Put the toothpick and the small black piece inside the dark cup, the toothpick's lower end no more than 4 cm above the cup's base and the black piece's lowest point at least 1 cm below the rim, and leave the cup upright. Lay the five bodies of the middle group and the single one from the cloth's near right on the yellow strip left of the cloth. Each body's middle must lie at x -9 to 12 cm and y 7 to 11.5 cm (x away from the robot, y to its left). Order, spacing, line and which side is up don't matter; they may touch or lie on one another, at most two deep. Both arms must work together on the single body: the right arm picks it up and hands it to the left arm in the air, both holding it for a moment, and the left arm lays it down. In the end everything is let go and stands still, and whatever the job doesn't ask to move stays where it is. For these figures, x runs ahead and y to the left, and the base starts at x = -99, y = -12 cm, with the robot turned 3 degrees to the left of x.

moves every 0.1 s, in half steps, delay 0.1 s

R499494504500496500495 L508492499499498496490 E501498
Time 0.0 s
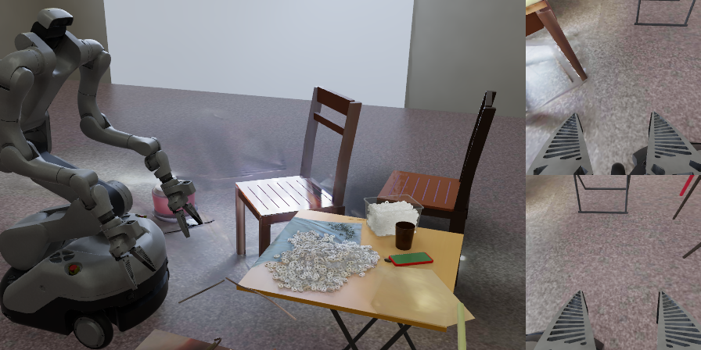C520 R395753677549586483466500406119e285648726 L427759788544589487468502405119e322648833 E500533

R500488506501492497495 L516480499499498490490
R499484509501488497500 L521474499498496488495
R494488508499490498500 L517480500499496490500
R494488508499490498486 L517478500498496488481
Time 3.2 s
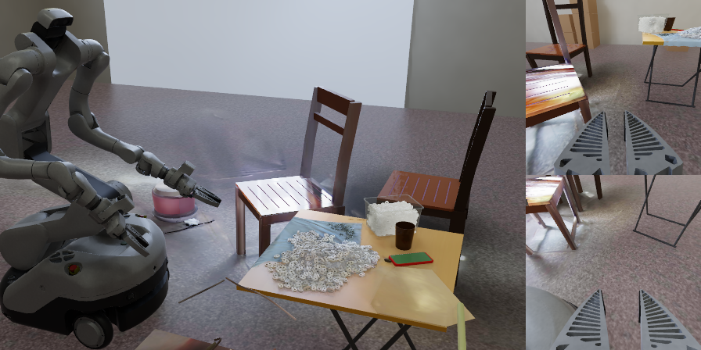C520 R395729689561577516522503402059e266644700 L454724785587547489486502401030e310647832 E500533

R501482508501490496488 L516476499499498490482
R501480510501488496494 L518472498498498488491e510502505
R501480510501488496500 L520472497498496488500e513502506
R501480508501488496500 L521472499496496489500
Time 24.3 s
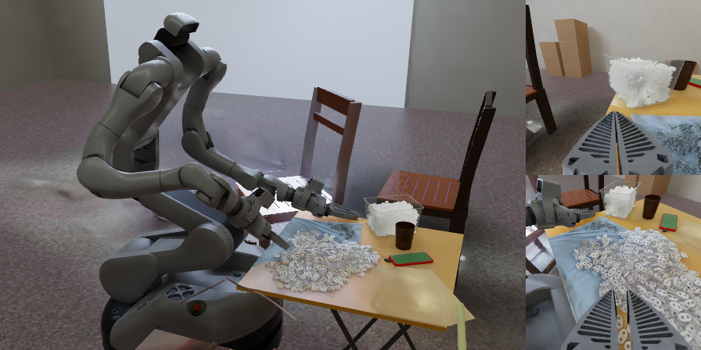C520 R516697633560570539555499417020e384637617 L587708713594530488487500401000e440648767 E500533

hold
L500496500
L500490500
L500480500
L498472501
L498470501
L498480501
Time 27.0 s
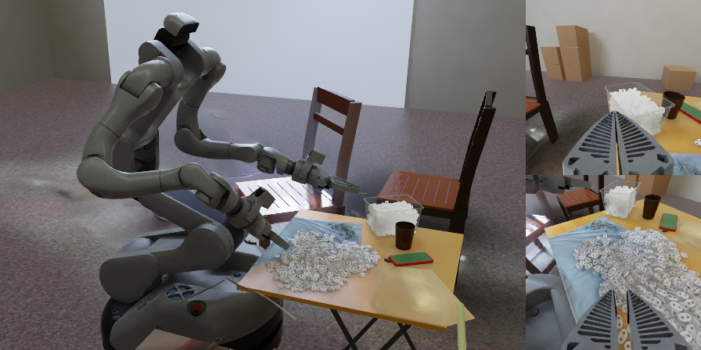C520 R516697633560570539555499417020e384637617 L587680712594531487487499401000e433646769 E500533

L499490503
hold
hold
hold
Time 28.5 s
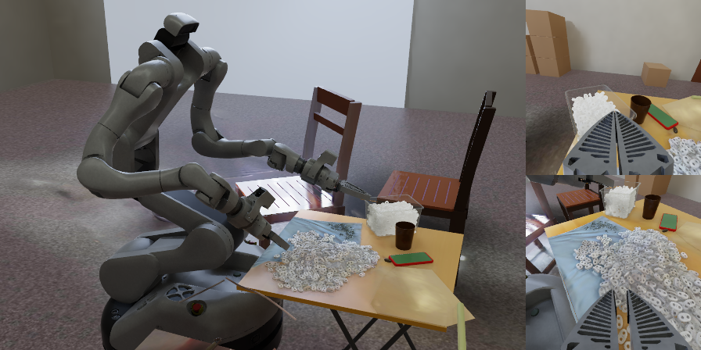C520 R516697633560570539555499417020e384637617 L593679682587537467468491406000e458647771 E500533

L543494409512528510500e649464516
L543496443516522509500e636454515
L541496472517516506500e614450513
L535496491517512504500e586456512
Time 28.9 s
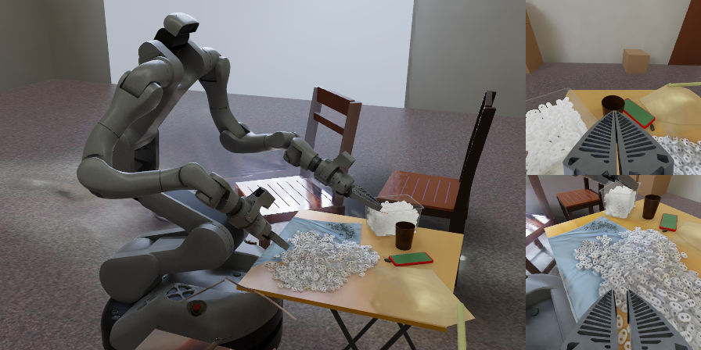C520 R516697633560570539555499417020e384637617 L599681667577547457453497412000e482641773 E500533

L529494502511508502500e554470507
L516494503e525486503
L504500500
hold
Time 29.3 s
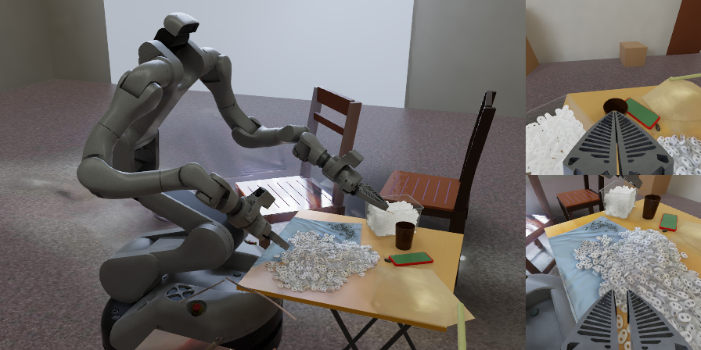C520 R516697633560570539555499417020e384637617 L602680667575550457450501413000e491637775 E500533

hold
hold
hold
hold
hold
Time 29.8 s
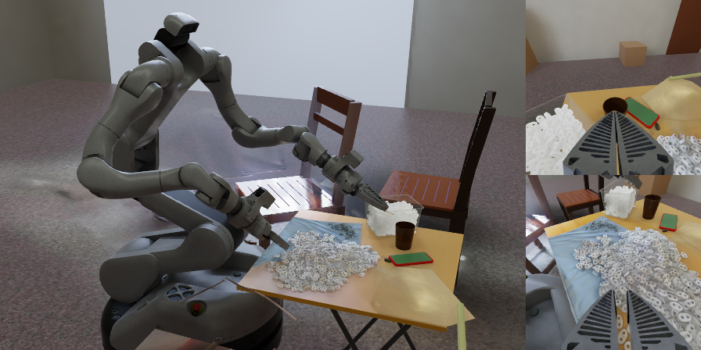C520 R516697633560570539555499417020e384637617 L602680667575550457450501413000e492636774 E500533

hold
L510498492503498507500
L520498486508498516500
L528490483509500518500
L525488486507500512500
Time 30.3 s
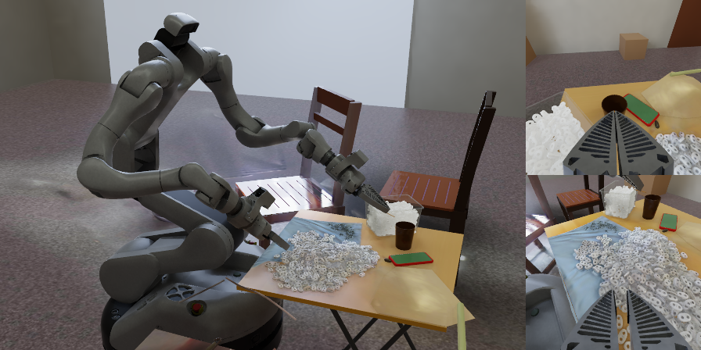C520 R516697633560570539555499417020e384637617 L604681665570559459450500413000e497634769 E500533

L525490486507498512500
L524494485508498516500
L525490482508500516500
L523490483507500512500
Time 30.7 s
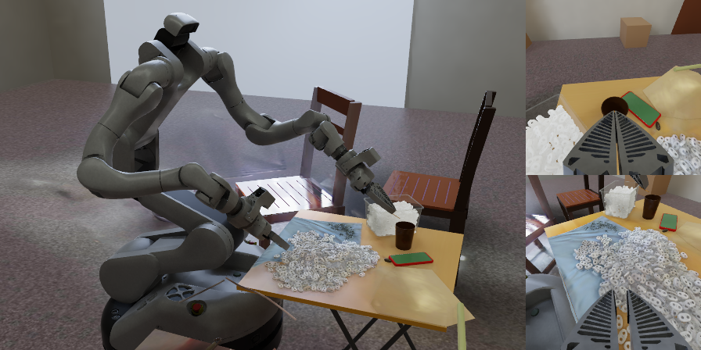C520 R516697633560570539555499417020e384637617 L608681663563568463450500413000e505629760 E500533

L521492488506500511500
L519494488506500511500e546454474
L517494489506500511500e545450479
L523492498507498508500
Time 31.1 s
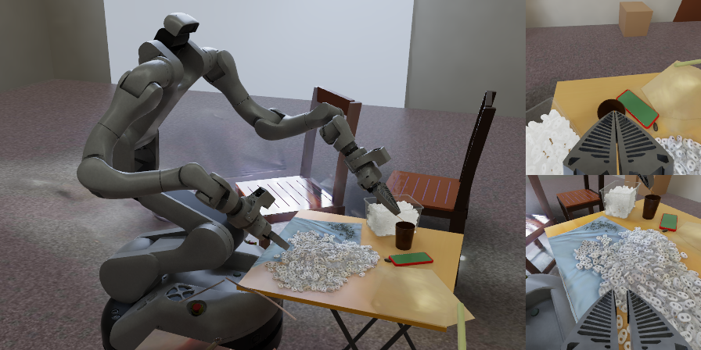C520 R516697633560570539555499417020e384637617 L611681660557575466450499414000e513622754 E500533

L521494499507498506500
L511498489505500507500
L509498490504502505500e527462488
L507498491502502506500e527460492
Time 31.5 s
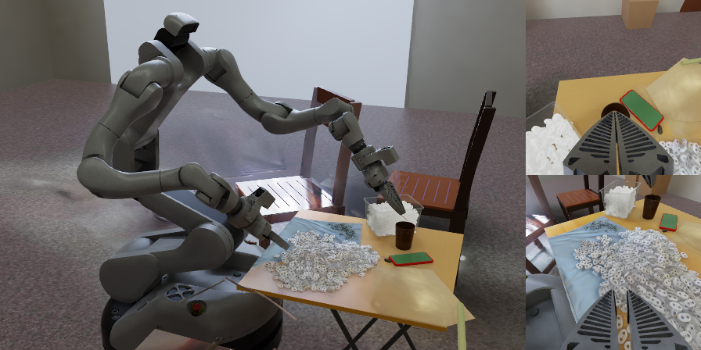C520 R516697633560570539555499417020e384637617 L612682658553579468449499414000e519615750 E500533

L518494504504498505500
L518496502503498503500
L509498495503500503500
L504500494503500503500
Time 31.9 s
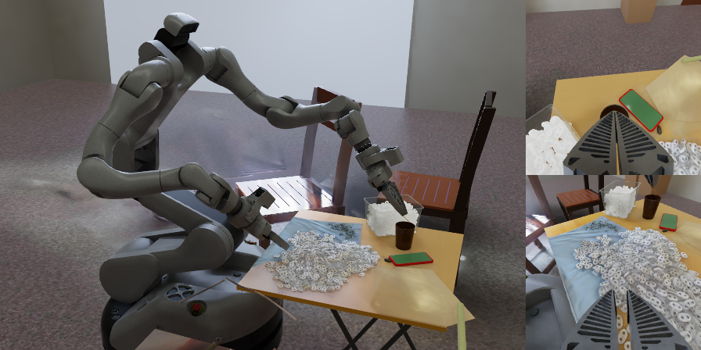C520 R516697633560570539555499417020e384637617 L615682659550581471450500413000e523608748 E500533

L507498495503500503500e518466491
L505500496503500503500e519464493
L517494506503498501500
L514494503503498501500
